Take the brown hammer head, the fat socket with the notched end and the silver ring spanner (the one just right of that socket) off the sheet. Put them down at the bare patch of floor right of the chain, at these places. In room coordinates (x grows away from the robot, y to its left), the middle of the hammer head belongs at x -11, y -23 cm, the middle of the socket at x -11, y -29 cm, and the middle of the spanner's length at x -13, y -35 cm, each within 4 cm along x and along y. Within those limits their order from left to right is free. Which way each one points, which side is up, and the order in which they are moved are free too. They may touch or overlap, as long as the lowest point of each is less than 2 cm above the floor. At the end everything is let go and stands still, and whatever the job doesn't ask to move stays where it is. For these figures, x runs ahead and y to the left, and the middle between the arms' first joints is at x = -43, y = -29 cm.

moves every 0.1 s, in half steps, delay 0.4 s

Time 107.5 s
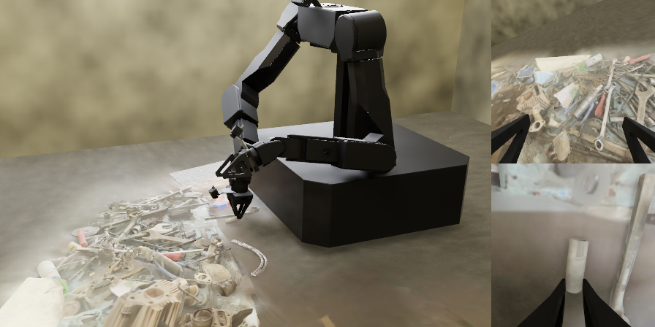C520 R494714698496600498467500594018e489622756 L481648629412535467478531593099e600642650

R507506511503500499520
R504496508500500500512
R502486505
R501470504
R495456507
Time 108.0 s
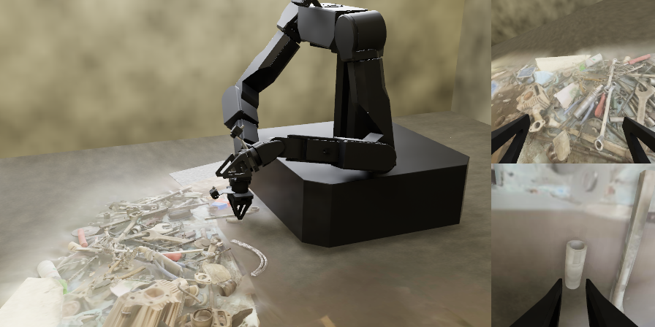C520 R494714699496600499467500594030e489622756 L481648629412535467478531593099e600642650

R477438524
R462420529497500503500
R451430538495500507500
R456446541494500504500
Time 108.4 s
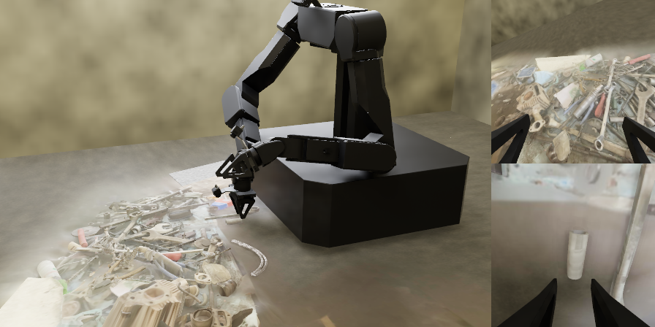C520 R497711700496600500466499594037e487621759 L481648629412535467478531593099e600642650

R462460546497500503500
R457468550496500505500
R450474552495500507500
R450478557497500508500
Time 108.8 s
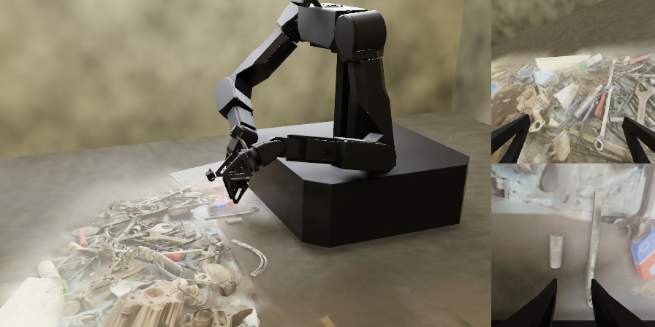C520 R490700706493600499466499594037e482616766 L481648629412535467478531593099e600642650

R445480559497502508500
R448484556497500508500
R451488553499500508500
R468490535
